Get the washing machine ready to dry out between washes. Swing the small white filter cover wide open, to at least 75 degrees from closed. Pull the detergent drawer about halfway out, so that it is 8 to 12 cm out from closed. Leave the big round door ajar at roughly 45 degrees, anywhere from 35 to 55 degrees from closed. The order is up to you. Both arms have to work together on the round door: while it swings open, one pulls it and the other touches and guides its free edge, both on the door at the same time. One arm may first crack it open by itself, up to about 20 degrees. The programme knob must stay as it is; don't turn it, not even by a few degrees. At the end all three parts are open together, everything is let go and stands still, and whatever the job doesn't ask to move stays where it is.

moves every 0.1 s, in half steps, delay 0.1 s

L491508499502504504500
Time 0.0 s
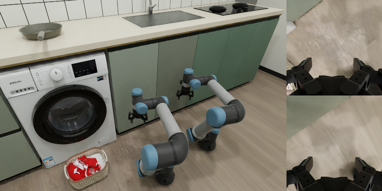C536 R593750569502600500600498493085 L491751496501600497600499492085

L479516498504508505500
L451538494510520514500
L432554490511530519500
L402580485517542528500
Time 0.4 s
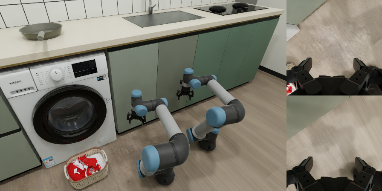C536 R593750569502600500600498493085 L483756495493600503598507482085

L389590483521548533500
L382596481523550534500
L389590483520548535500
L391590483519546532500
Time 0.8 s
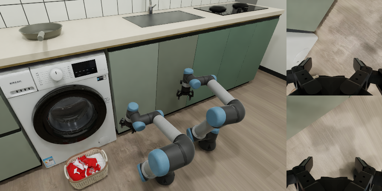C536 R593750569502600500600498493085 L463771493476595521585531456085

L391590483519546532500
L392592481519548532500
L394592482518548531500
L410582483515540527500
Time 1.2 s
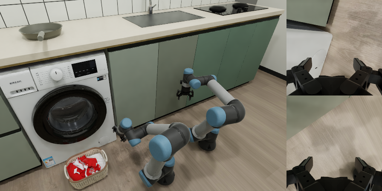C536 R593750569502600500600498493085 L443786491466584542560554440085

L425568486513534521500
L452546489510522514500
L465536491506516509500
L486518496502508504500
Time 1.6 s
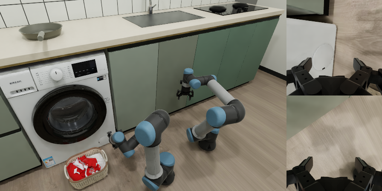C536 R593750569502600500600498493085 L432795490465577554543564436085

L495510497
hold
L501504498
hold
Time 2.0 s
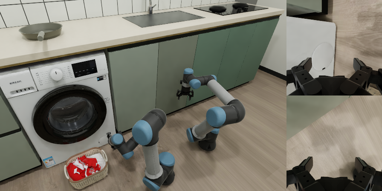C536 R593750569502600500600498493085 L431797489466577554541564435085

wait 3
L503512507
L506522513502504501500
L512544532502508501500
L516558544502514501500
L518566553500514500500
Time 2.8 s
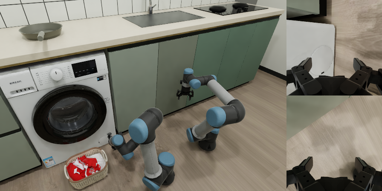C536 R593750569502600500600498493085 L432803494467576556538565434085

L515562549502514501500
L509548537502508501500
L501534527
L496514517
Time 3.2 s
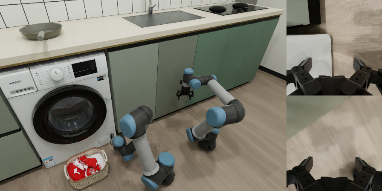C536 R593750569502600500600498493085 L434812501470575559534566433085

L496506514
L495500511
L495502511
L495500511
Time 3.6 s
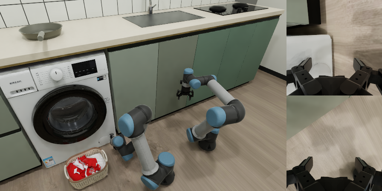C536 R593750569502600500600498493085 L433813502470575559533566433085

L496502509
L496502507
L493504503
L493504500
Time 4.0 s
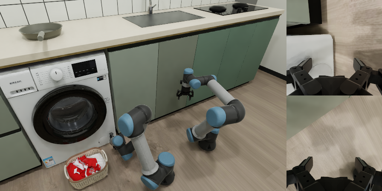C536 R593750569502600500600498493085 L432813503470575559533566433085

L492504497
L492504497
L491504496
L491504496
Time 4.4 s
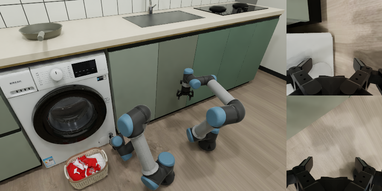C536 R593750569502600500600498493085 L431813503470575559533566433085

L491504496
L492504497
L493504496
L494502494
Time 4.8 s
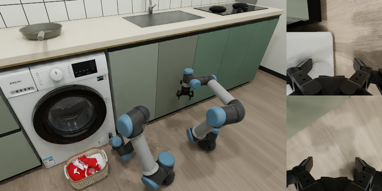C536 R593750569502600500600498493085 L430814503471575560533566433085

L494502494
L494502494
L494502494
L494502494
L494502494
L496502492
L495502489
L497504486497498498500
L498504484
L497504483
L497502483
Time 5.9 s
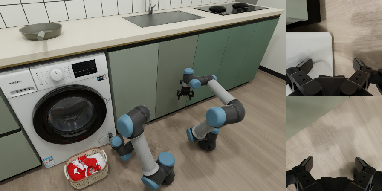C536 R593750569502600500600498493085 L431814502472576559533565432085

L498504482
L499504480
L500506478496496499500
L501506477496496499500
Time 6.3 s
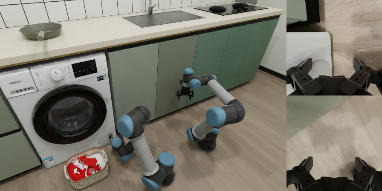C536 R593750569502600500600498493085 L432814501472576559533565432085

L502506472494496498500
L502508472492496497500
L503506471489496498500
L503506471488496497500
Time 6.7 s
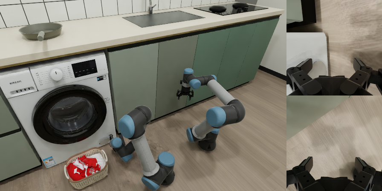C536 R593750569502600500600498493085 L433815498474578557534562430085

L503504471484496494500
L503502471481498492500
L503502471477498492500
L503500471477498492500
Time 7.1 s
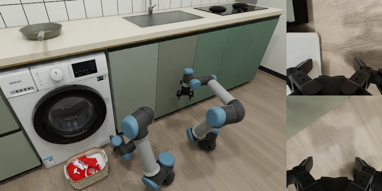C536 R593750569502600500600498493085 L436815494478585549537553424085

L502500472475496491500
L501500474475496491500
L499500476472498491500
L499502476472498491500
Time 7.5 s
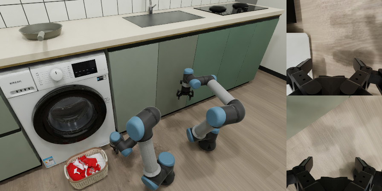C536 R593750569502600500600498493085 L438816490485593535541538417085

L499502476471498490500
L500504478471498490500
L499506480472498491500
L498510482474498492500
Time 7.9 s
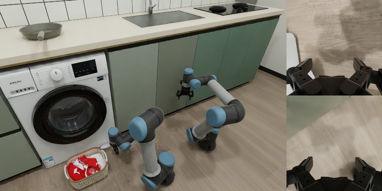C536 R593750569502600500600498493085 L440818486493598518543519412085

L496512485482498495500
L493514488485498497500
L493514493491498499500
L492514494493498500500
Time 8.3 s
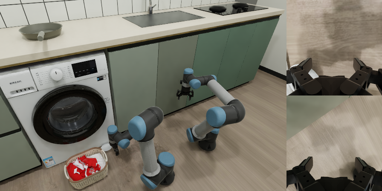C536 R593750569502600500600498493085 L441821484498600508544508411085

L491508496
L489502498
L488496499
L488496499
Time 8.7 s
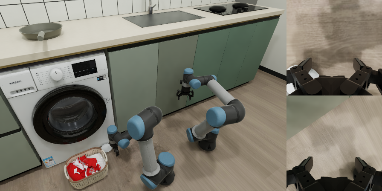C536 R593750569502600500600498493085 L441822484498600507544507411085

L488496499
L488496499
L488496499
L488496499
R493500496502498501500 L494496501
R489498491505496503500 L501496506
R462496467514488512500 L509492511
R439494447521480519500 L517488514
R419492431527472525500 L516474506502498501500
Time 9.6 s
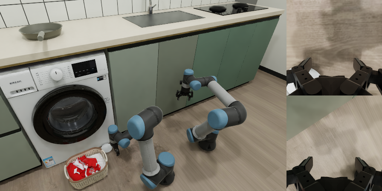C536 R587749564496600507600504499085 L442821485497600507545507411085

R419492431527472525500 L513462499504496501500
R414490428528470526500 L509428487510490499500
R410490423530470527500 L511404481516486498500
R405488419532468531500 L495378468524478499500
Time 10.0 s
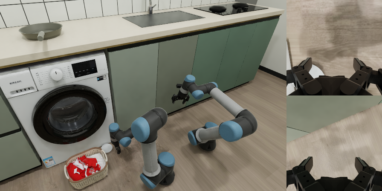C536 R572748552477595522596519519085 L445811484497599512549512414085

R404490417532468531500 L478372464532472500500
R404488417532468531500 L460364456537466498500
R404488417532468528500 L453362454541464496500
R411488424530470527500 L441358448545460497500
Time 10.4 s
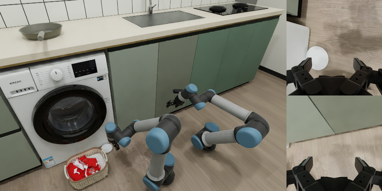C536 R555745537454582533585530543085 L439787476494595532564528429085

R416492427527472525500 L433358446547458498500
R413492429527472525500 L427356444547456498500
R405492427528472526500 L429356445547458498500
R398490429530470527500 L427356444548458496500
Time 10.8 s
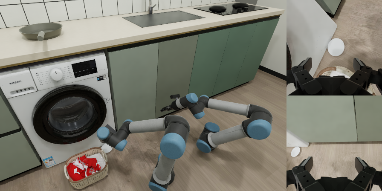C536 R538743524435567537570533563085 L427762467484582556580544459085

R399490432530470527500 L427358444548458496500
R395490442528470526500 L421362445547458498500
R391492444528472526500 L419364445547458498500
R394492453525474524500 L410368447544460498500
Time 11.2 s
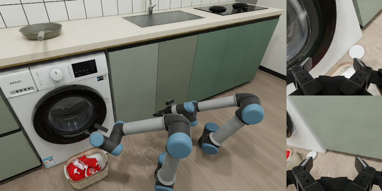C536 R519741513419548534552531580085 L413737457468563571587549496085

R399490457524476521500 L405370448544460496500
R395486463524476521500 L396376450541462496500
R386484462526476522500 L394380450541464496500
R379484462527474525500 L387386453540466498500
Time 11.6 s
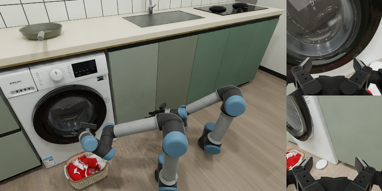C536 R500740506409531527535523591085 L395714448451544576585544529085

R380484460527474525500 L384386454540466498500
R379486462525474524500 L381388454540464498500
R379486465524476521500 L382386453538464497500
R386488469519480518500 L383390455538466497500
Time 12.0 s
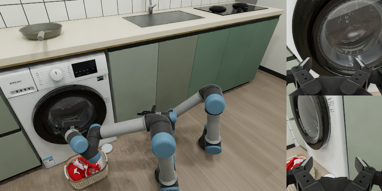C536 R478737499402514516517512598085 L374693439435526572576532557085

R394490472516484516500 L382390457538468497500
R391492475514486514500 L378398466536468497500
R383492477514484514500 L375400474534470496500
R385494481512488511500 L374408488530472498500
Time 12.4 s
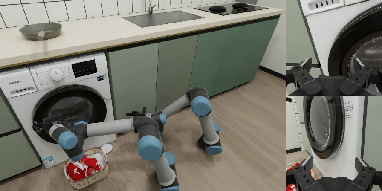C536 R458736495400504507507504600085 L352674433422512561562516576085

R392496485509490508500 L374410495530476498500
R405498491505496503500 L395434506520482499500
R410500495 L415454515514488497500
R438500495 L442476519508494498500
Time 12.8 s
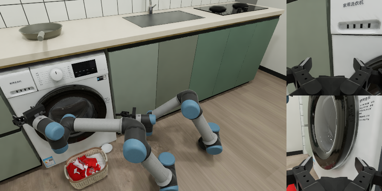C536 R440735494400500503503500600085 L333660432415504552552504585085

R462500496 L454480518507496500500
R487500498 L476494510
R492500497 L490498508
L498504503
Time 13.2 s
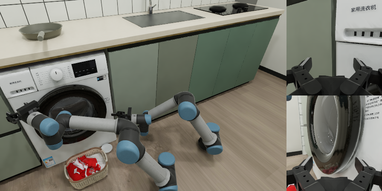C536 R436735494400500503503500600085 L327658434414502551551502586085

L498502503
L498502503
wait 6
L489496517498496499500
L478492533498494499500
L470488545500492500500
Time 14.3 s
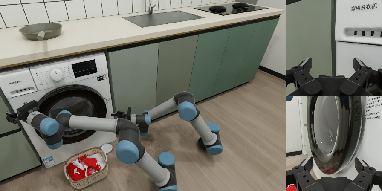C536 R436735493400500503503500600085 L325657437413503549549502587085

L468488544500492500500
L478492533
L484494523
L493498514
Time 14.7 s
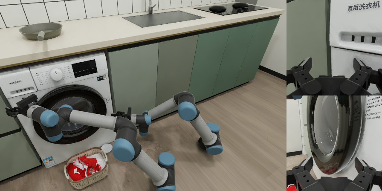C536 R436735493400500503503500600085 L321656443411503546546502589085

L493496514
L496496509
L500494507
L502494504
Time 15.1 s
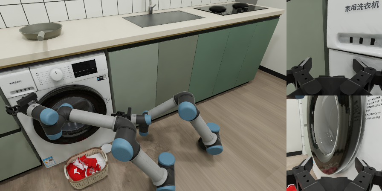C536 R436735493400500503503500600085 L320655445411503546546502589085

L503492502
L503490502
L503490502
L505490503
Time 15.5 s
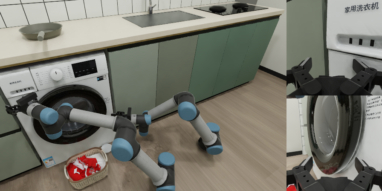C536 R436735493400500503503500600085 L320654445411504546546502589085

L506490502
L506490502
L506488502
L506486502
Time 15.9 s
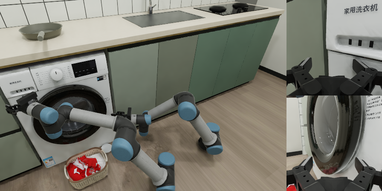C536 R436735493400500503503500600085 L320654445411504546546502589085

L506486502
L508486503
L508486503
L508484503
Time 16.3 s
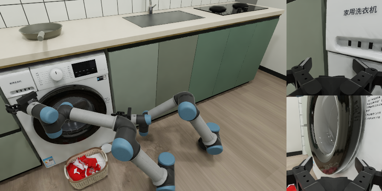C536 R436735493400500503503500600085 L321653446411504546546502589085

L506484502
L507486500
L507486500
L507486500
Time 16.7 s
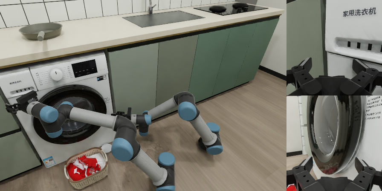C536 R436735493400500503503500600085 L320653446411504546546502589085

L507486500
L507486500
L507486500
L507488500
L507488500
L508486498
L508486498
L509484497
L509484497
L511484495
L512482496
L513482494
L512484493
L512482493
L512482493
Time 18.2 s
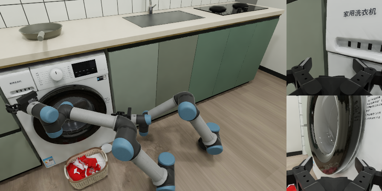C536 R436735493400500503503500600085 L321653445411505546546501589085

L512484493
L513482492
L513482492
L514484490
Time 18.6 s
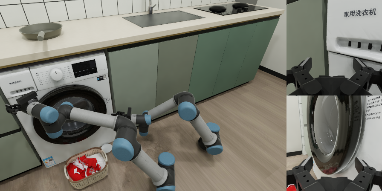C536 R436735493400500503503500600085 L321653445411505546546501589085

L515484488
L516484487
L517484485
L518484483
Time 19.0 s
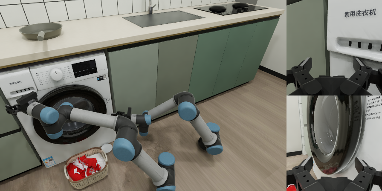C536 R436735493400500503503500600085 L322653443411505546546501589085

L521484480
L520484477
R489498505 L524484471
R480496508 L527484467
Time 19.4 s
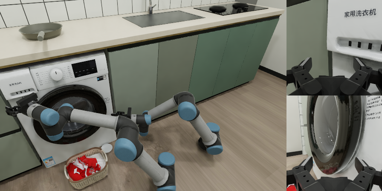C536 R435735493400500503503500600085 L324653440411505546546501589085

R471494512 L528486461
R472494513 L528486461
R471494514 L528486461
R471496514 L528486461
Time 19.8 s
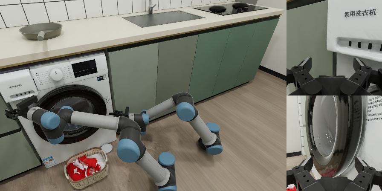C536 R430734495400500503503500600085 L328653433411505546546501589085

R476496508 L528488461
R484498502 L529488460
R489498498 L528488461
R489498495 L526490465
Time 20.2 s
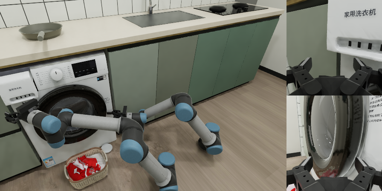C536 R427733496400500503503500600085 L331653427411504546546501589085

R487498494 L523492470
R489498495 L520494470
R492500497 L513494480
L509494489
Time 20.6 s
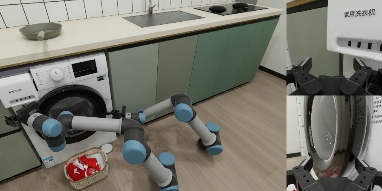C536 R425733495400500503503500600085 L334653423411504546546502589085

L505494496
L505494496
L505494496
L505494496
L505494496
L505494496
L504494498
L504494498
L503494499
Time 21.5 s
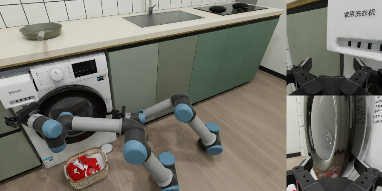C536 R425733495400500503503500600085 L334653422411504546546502589085

L503494499
L498506499
L495516497
L498528492
L498540484
R502500497 L515538481
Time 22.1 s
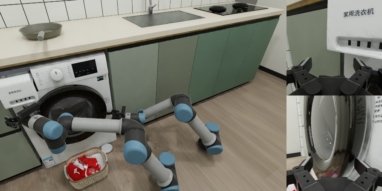C536 R425733495400500503503500600085 L335655421411502546546503589085

R504498493 L529528478
R507498486500498500500 L559518484501496491500
R511498481 L575516488501494488500
R516498472500494500500 L601506507499486476500
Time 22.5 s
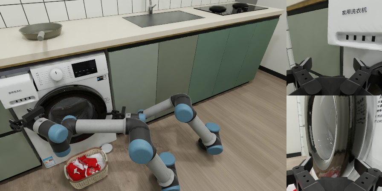C536 R425733493400500502502500600085 L346655418411504545545502589085

R519496467500494500500 L611500524497480469500
R521494461500492500500 L624490549497472457500
R523494458499494502500 L629486562495468453500
R523494455499492502500 L624486571496466452500
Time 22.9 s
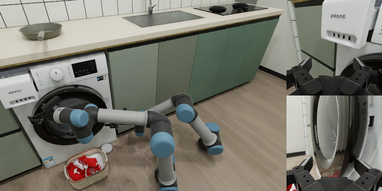C536 R428734486400501498498500600085 L369650424408523530530495595085

R524494453499492502500 L620488568495468453500
R523492455500492500500 L612498580495468453500
R523492455500494500500 L615504591496468452500
R519492460500494500500 L600518606495470453500
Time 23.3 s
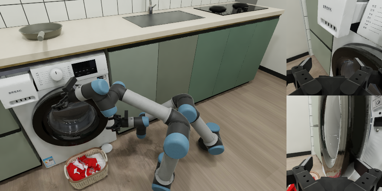C536 R432734478400501493493500600085 L392646438413549511508492599085

R518492462502494501500 L588526609496470456500
R516492470 L579536623495472458500
R514492471501496503500 L582540632494470455500
R511492481 L567548619493474459500
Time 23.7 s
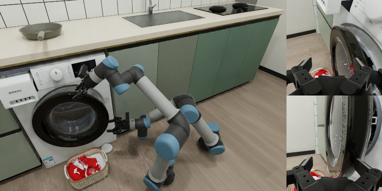C536 R434734472400501490490500600085 L409649458429570496487493599085

R509492487 L549552603495476465500
R506494494 L521560572495482475500
R506494499 L507562558494486479500
R504494501 L492554530495494489500
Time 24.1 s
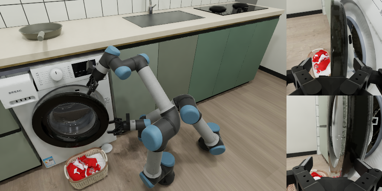C536 R435733470401500490490500599085 L416657471442581487474497596085

R503494502 L483544518494498494500
R503496502 L486530507
R503496502 L491522506
R502496501 L496516507
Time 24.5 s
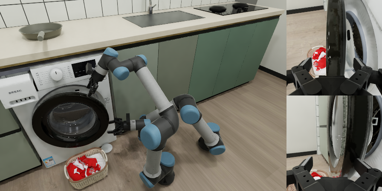C536 R435733470401500490490500599085 L415660473444581486473498596085

R501496503 L494516506
R501494503 L494516506
R501496503 L494516506
R501496503 L496516507
R501496503 L496516507
R501496503 L497512505
R501496503 L497512505
